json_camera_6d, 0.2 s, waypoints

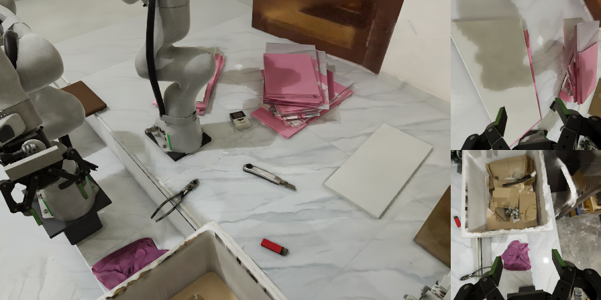R -313 118 715, 31 87 37, -76 46 -45, 88. L -197 -510 1611, 56 65 51, 81 -32 -49, 87. Camera 970, 0 -71 -70
{"right": {"position": [-0.313, 0.118, 0.715], "rotation": [0.570, 0.142, -0.810, -0.761, 0.465, -0.453], "gripper": 0.088}, "left": {"position": [-0.197, -0.510, 1.611], "rotation": [0.159, -0.691, 0.706, 0.812, -0.315, -0.492], "gripper": 0.087}}

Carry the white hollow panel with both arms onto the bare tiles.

{"right": {"position": [-0.313, 0.118, 0.715], "rotation": [0.570, 0.142, -0.810, -0.761, 0.465, -0.453], "gripper": 0.088}, "left": {"position": [-0.211, -0.508, 1.615], "rotation": [0.133, -0.693, 0.709, 0.810, -0.336, -0.481], "gripper": 0.087}}
